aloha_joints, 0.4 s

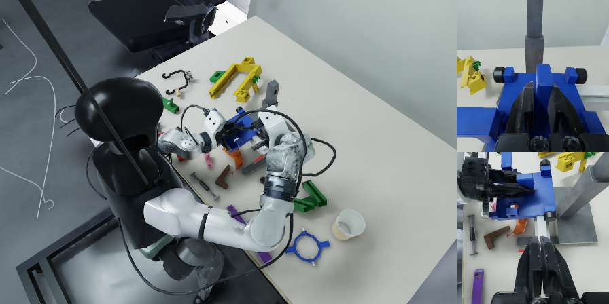R joints -82 -73 42 -1 46 45 68, 310 -102 205, 18 67 -72, 98 -19 8, 0. L joints -31 13 -37 -36 -33 45 59, 319 5 157, 99 -12 -10, -12 -99 -1, 12. Camera -35 -357 824, 34 40 -85, 76 -65 0
[-0.548, 0.219, -0.644, -0.636, -0.568, 0.789, 1.031, 0.14, -1.434, -1.274, 0.739, -0.014, 0.808, 0.790, 1.187, 0.00]

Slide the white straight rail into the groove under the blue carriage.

[-0.548, 0.219, -0.644, -0.636, -0.568, 0.789, 1.031, 0.00, -1.068, -1.195, 0.588, 0.219, 1.014, 0.421, 1.189, 0.00]
